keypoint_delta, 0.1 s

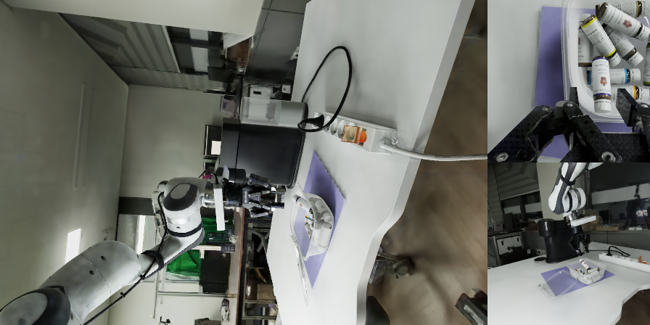R -677 195 360, 26 95 -16, -85 15 -50, 45. Camera 310, -81 10 57, 13 99 0

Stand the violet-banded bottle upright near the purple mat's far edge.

R494530502486504490494496492
